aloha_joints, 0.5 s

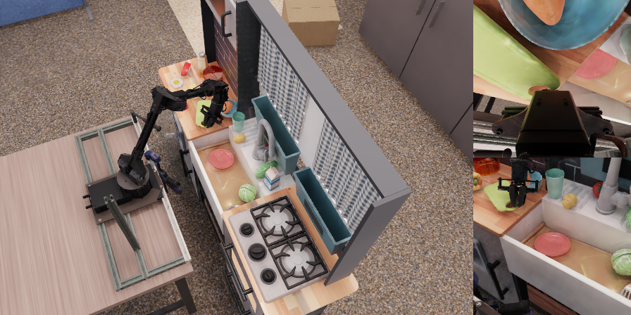R joints 24 42 -13 1 91 -2, 311 142 32, -47 -20 -86, 42 -91 -2, 7. Camera 27 -741 1214, 22 50 -84, 91 -42 -1
[0.419, 0.727, -0.228, 0.009, 1.597, -0.027, 0.13]

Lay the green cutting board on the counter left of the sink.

[0.426, 0.772, -0.251, 0.009, 1.604, -0.030, 0.42]
